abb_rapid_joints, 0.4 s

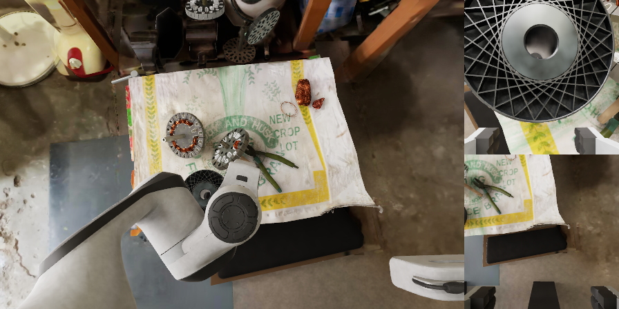R joints 0 -38 -1 -158 1 121 44, 339 -301 325, 2 2 -100, 0 -100 -2, 78. L joints -16 25 -16 -132 27 160 -84, 441 -5 86, 10 -2 -99, 96 -27 10, 63. Camera 415 3 753, 21 0 -98, -2 -100 0
T_ROB_R: MoveAbsJ [-0.1,-37.9,-0.6,-157.6,0.9,121.1,44.2], vmax, fine, tool0;
T_ROB_R: g_MoveTo 77.7;
T_ROB_L: MoveAbsJ [-16.0,25.2,-16.2,-132.1,26.5,160.3,-84.5], vmax, fine, tool0;
T_ROB_L: g_MoveTo 62.7;

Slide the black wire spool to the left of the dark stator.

T_ROB_L: MoveAbsJ [-10.9,24.8,-15.9,-134.3,26.2,162.5,-79.0], vmax, fine, tool0;
T_ROB_L: g_MoveTo 65.1;
